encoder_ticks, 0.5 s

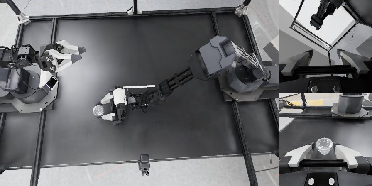R joints 11 47 4 9 -38 -6, -109 173 24, -9 97 -23, 100 10 0, 51. L joints 0 -54 72 -5 -19 146, 12 183 294, 4 -100 2, 78 2 -63, 66. Camera -309 15 773, 34 -2 -94, -6 -100 0
2174,2587,2095,2156,1617,1981,51,2050,1430,2863,1988,1837,3712,66

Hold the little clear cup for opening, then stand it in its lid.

2169,2598,2093,2148,1615,1986,40,2050,1430,2863,1988,1837,3712,66
